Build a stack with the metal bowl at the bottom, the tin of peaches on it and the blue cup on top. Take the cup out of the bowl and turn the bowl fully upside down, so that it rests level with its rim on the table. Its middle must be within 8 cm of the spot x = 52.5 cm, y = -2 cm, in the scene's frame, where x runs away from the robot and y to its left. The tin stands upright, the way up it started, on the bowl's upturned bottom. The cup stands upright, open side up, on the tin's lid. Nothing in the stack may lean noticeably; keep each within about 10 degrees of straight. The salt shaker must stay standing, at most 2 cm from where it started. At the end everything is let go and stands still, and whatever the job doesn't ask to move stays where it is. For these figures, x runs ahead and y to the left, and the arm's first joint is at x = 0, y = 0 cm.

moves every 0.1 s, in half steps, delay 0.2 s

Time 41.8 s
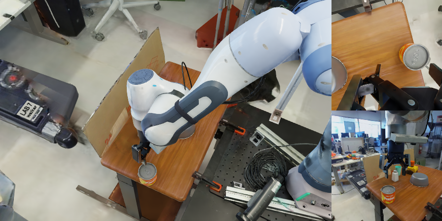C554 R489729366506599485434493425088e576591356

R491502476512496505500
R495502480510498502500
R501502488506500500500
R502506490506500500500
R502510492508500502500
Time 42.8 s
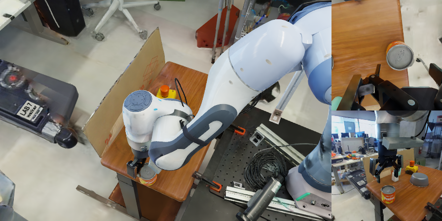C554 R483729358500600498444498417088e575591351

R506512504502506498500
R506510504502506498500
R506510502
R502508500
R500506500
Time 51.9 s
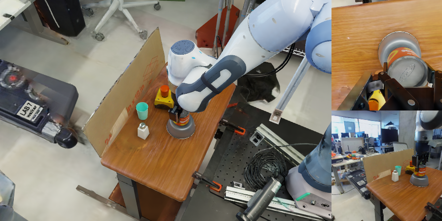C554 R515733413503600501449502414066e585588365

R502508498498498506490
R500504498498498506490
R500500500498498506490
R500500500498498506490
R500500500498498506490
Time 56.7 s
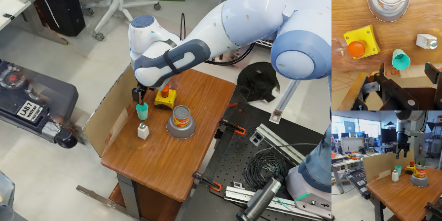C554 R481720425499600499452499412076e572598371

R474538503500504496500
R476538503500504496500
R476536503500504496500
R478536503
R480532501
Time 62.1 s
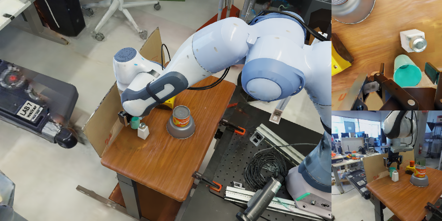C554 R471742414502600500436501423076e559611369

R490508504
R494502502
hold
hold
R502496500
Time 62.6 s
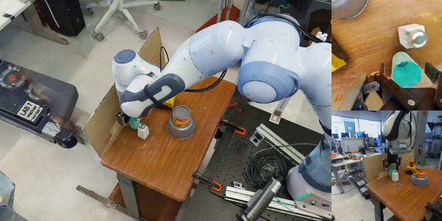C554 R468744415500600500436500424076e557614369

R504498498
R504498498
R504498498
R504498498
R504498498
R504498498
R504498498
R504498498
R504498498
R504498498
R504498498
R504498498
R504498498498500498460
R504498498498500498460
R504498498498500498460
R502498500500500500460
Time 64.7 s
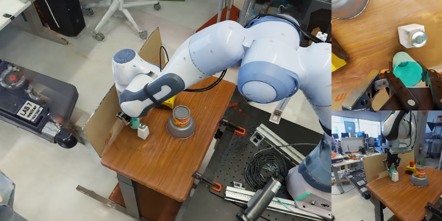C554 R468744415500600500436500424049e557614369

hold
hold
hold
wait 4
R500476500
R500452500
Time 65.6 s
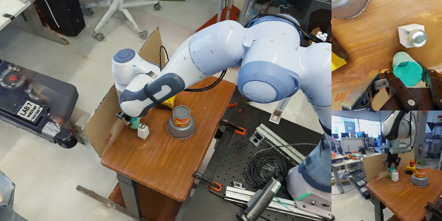C554 R468743415500600500436500423049e557613369

R500410500
R502376500
R514356501500498500490
R524348499502496500490
R554388499502494498490
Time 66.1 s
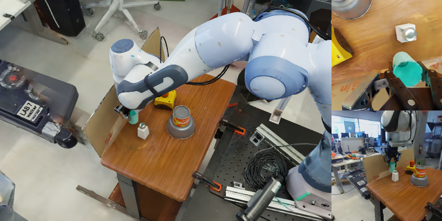C554 R468731414500600499436499423049e561608368

R582430498504492498490
R600466497504490498490
R610490497504490498490
R608498497504490500490
R606498499506490502490
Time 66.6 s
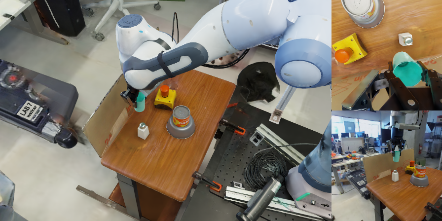C554 R478713414501600497439498421049e573596365

R578498502506492502490
R576496504506492504490
R580494504506492504490
R588496506506490504490
R570494507506492504490
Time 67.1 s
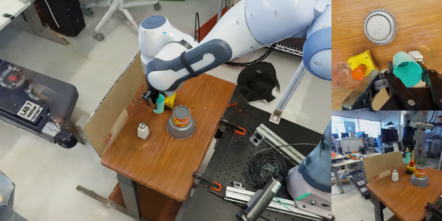C554 R494713412502600497443499418049e583588362

R564494507506492504490
R556496507506492506490
R552498508506492504490
R548500510508494504490
R537498512508494504490
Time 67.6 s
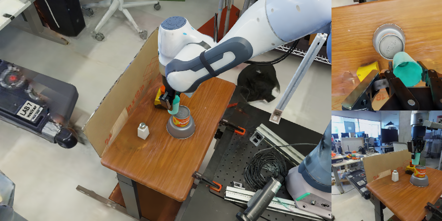C554 R508713411502600496447498415049e592584361

R529496513508496504490
R519496513506496504490
R509500514506498504490
R503506516506498504490
R499512518506498504490
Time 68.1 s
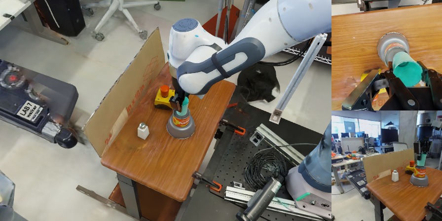C554 R515714411502600497449498414049e596582360

R497512518506498504490
R493514518506498504490
R491510520506500504490
R489508520506500504490
R489506520506500504490
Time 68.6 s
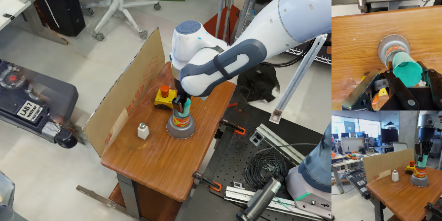C554 R517716410502600497450498413049e597582360

R487504519506500504490
R487504519506500504490
R487504519506500504490
R491504518
R495506512
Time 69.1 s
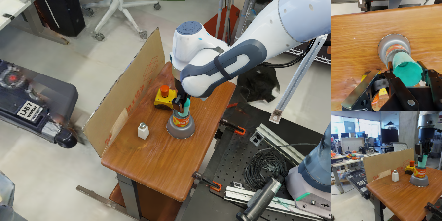C554 R516716411501600498450499413049e597582360

R496504506
R496502502
hold
hold
hold
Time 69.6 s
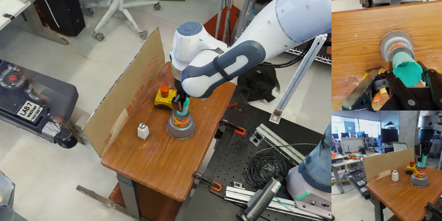C554 R516717413500600500450500413049e596582360

hold
hold
hold
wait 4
R502500500500500498527
R502500500500500498527
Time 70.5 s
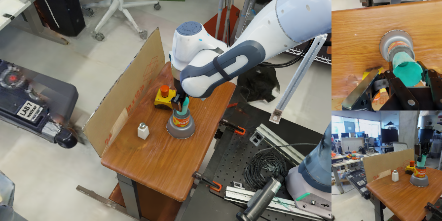C554 R515716413500600500450500413049e596582360

R500500500500500498527
R500500498498502498521
R500500498498502500512
hold
hold
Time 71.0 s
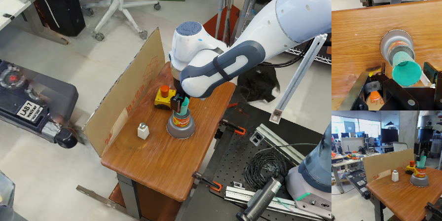C554 R515716413500600500450500413074e596582360

hold
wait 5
R500476498
R500454498
R500412498500498500509
R502376498500498500509
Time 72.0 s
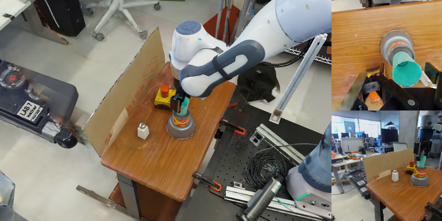C554 R515716413500600499450500414076e597582360

R506372498502498502510
R510382498
R514424501
R516460501
R514488503504500496500
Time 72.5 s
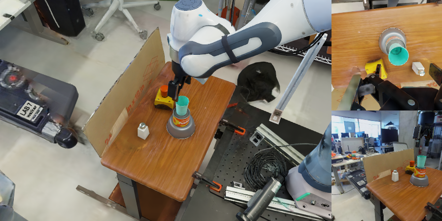C554 R513697413499600497450497413088e604579357

R512498503504500496500
R510500504506500496500
R510500506506498496500
R508500504
R506500500
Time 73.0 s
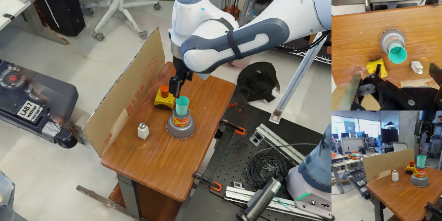C554 R514694413500600498450498414088e607579356

R504500500
R504500498
R504500498
R504500496
R502500496
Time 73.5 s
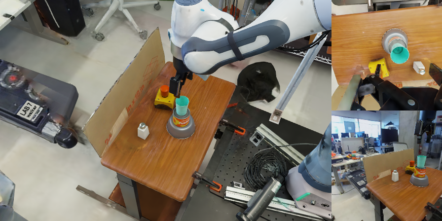C554 R515694413501600500450500413088e607579356

hold
hold
hold
hold
hold
hold
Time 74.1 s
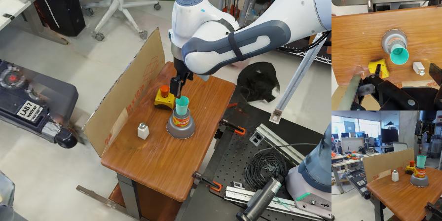C554 R515694413501600500450500413088e608579356

hold
hold
hold
hold
hold
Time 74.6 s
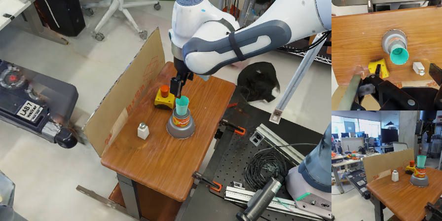C554 R515694413501600500450500413088e608579356

hold
hold
hold
hold
hold
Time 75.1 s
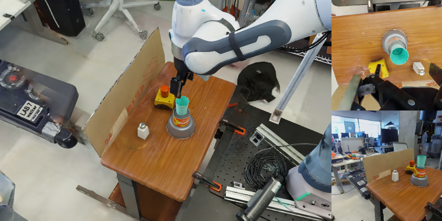C554 R515694413501600500450500413088e608579356

hold
hold
hold
hold
hold
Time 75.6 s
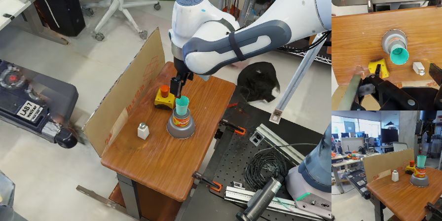C554 R515694413501600500450500413088e608579356

done
